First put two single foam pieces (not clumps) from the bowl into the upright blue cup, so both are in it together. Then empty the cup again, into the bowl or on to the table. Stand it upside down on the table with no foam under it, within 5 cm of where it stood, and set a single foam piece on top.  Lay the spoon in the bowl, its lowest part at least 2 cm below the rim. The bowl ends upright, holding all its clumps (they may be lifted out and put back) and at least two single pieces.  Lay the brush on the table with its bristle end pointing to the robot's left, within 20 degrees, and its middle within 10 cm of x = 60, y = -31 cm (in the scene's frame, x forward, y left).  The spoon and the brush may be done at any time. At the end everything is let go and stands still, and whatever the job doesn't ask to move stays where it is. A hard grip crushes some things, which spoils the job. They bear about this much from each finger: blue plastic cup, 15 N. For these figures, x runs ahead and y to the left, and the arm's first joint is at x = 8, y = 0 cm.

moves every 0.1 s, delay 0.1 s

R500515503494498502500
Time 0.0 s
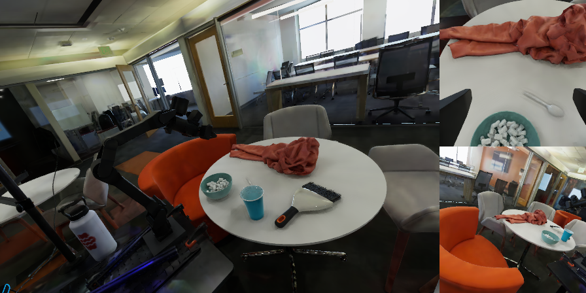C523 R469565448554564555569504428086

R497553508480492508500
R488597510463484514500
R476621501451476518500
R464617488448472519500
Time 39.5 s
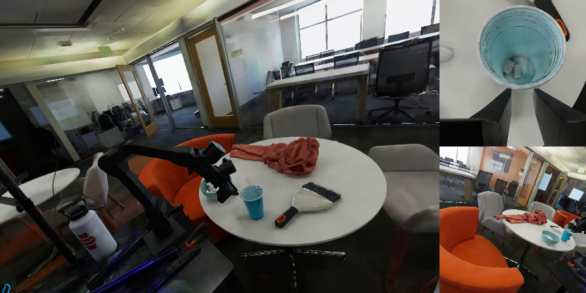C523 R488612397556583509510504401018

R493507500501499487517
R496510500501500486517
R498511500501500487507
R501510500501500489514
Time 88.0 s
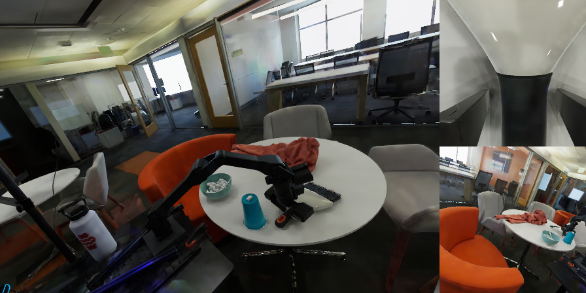C523 R536646389511599508547501412056

R500500500500500500460
R500500500500500500460
R499501500500500501470
R500500500500500500470
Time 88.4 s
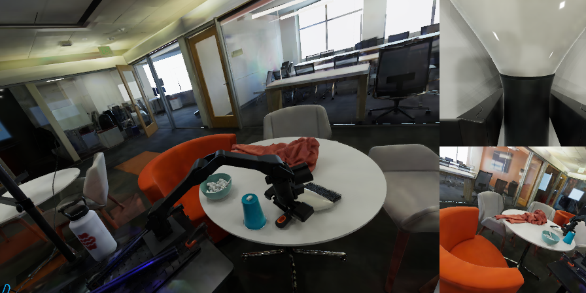C523 R536646389511599508547501412030

R500500500500500500470
R500497500
R500492500
R500494500
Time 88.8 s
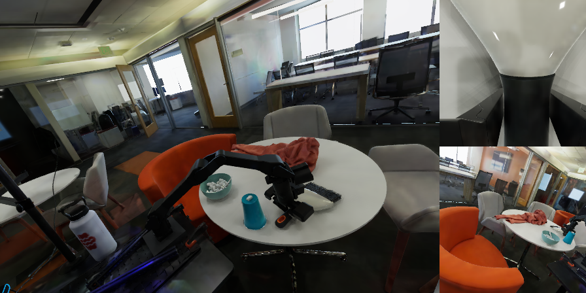C523 R536645389511599508547502412030

R501496500
R502498500
R501498500
hold
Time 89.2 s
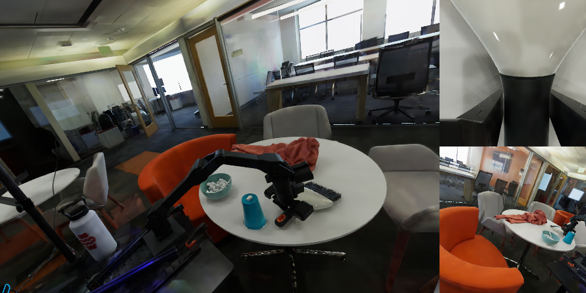C523 R536644389511599508547502412030

hold
R504493501499495498490
R506489502498490498490
R507486502497488497490
R504491501498492498490
R504497499497490498490
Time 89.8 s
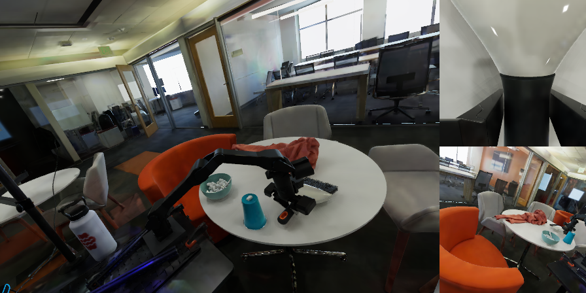C523 R538640390513599507557498418030

R505499497496485497490
R506500497495481497490
R506500497495481497490
R506500496495482497490
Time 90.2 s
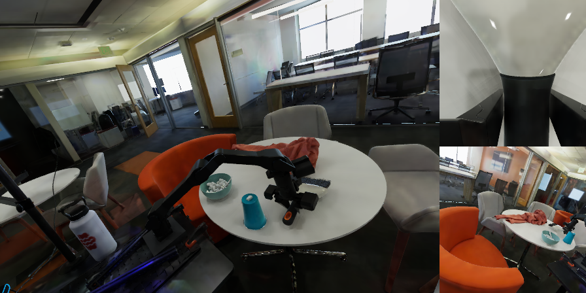C523 R539640390515599505573492432030

R506500497494481497490
R505500498494481497490
R504500499494481497490
R503499499494482498490
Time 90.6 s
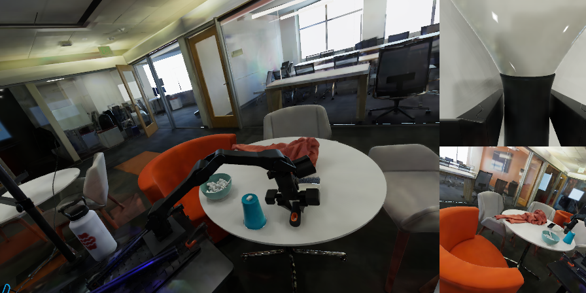C523 R541640389518598503587485454030

R502499500494482499490
R502499502493482499490
R503500503493481499490
R503501504493482499490
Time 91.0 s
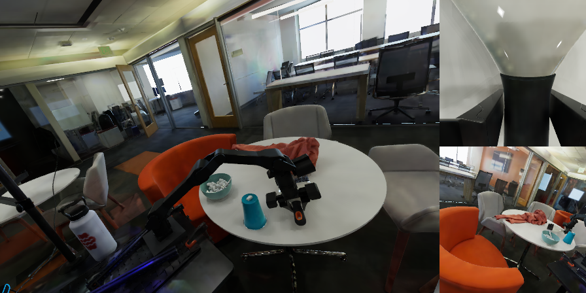C523 R541640390521598501596480479030

R504500504492482498490
R504501505491482498490
R505501505491482498490
R506502506490483498490
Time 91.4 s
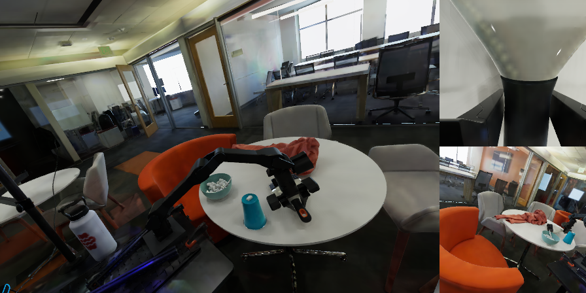C523 R542640392524597497597476506030

R507502506489484498490
R508505506489484498490
R509507506489484499490
R509510506488485499490
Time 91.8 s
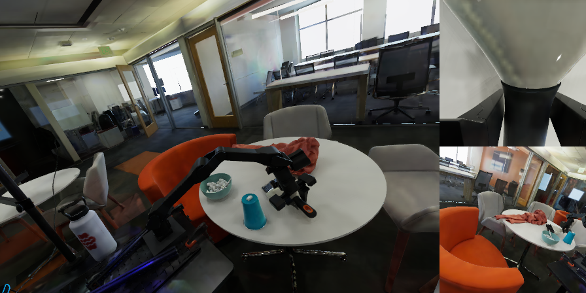C523 R544641395529595491591475532030

R509511505488486499490
R506508503492490499490
R502504500497496500490
R499503499
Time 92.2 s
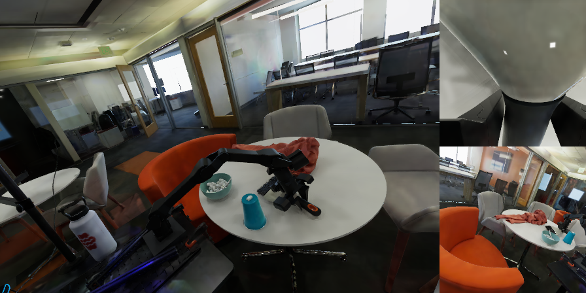C523 R547645397534593484584478550030

R499501499500501500527
R499501500500500500527
R500501499500500501525
R501499500500500500505
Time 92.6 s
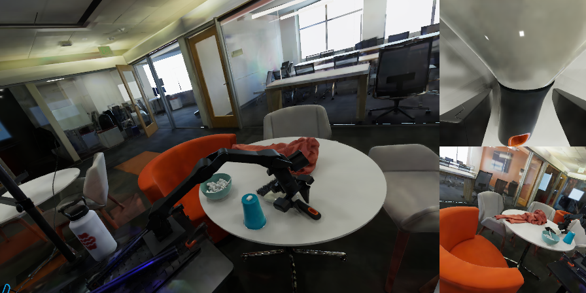C523 R547645396534593484584478550054

hold
hold
hold
hold
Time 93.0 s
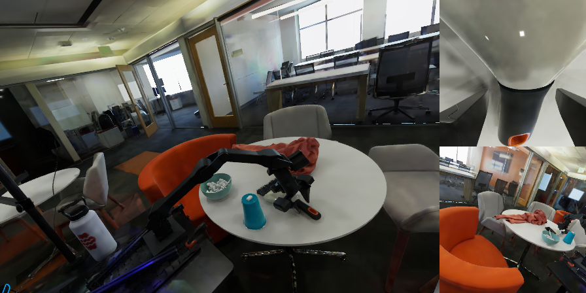C523 R547645396533593484584478550056

R498495500
R495490501
R494486502
R495485503
R495486503
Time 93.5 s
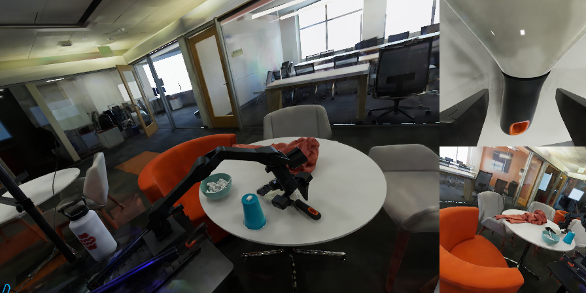C523 R545641397533593484584478550056

R495486503
R496490502
R498489501500500500529
R499487500500500500529
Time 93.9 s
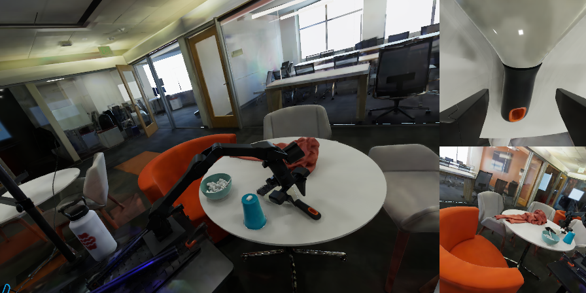C523 R544636398533593484584478550062

R500484500500500499517
R501484501
R500484500
R500486501
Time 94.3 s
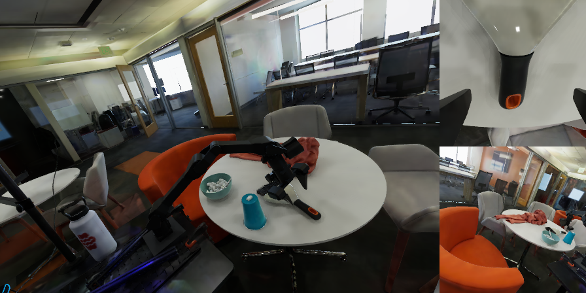C523 R544631398534593484584478550086

R500494501
hold
hold
hold
